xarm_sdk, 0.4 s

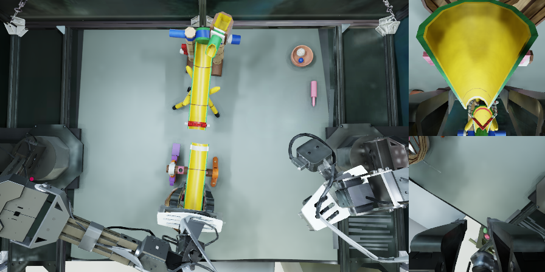R -100 -238 267, -24 9 -97, 50 -84 -20, 25. L -73 19 145, 66 -7 -75, 11 99 0, 47. Camera 3 -2 854, 7 0 -100, 0 -100 0
right.set_servo_cartesian([-100.3, -238.0, 266.8, -168.2, 9.0, 32.8])
right.set_gripper_position(350)
left.set_servo_cartesian([-72.8, 19.5, 144.6, 179.9, 41.3, 173.3])
left.set_gripper_position(661)

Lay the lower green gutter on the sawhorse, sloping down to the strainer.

right.set_servo_cartesian([-100.3, -237.9, 266.9, -168.3, 8.9, 32.7])
right.set_gripper_position(356)
left.set_servo_cartesian([-62.8, 27.9, 137.0, 180.0, 40.8, 174.4])
left.set_gripper_position(36)
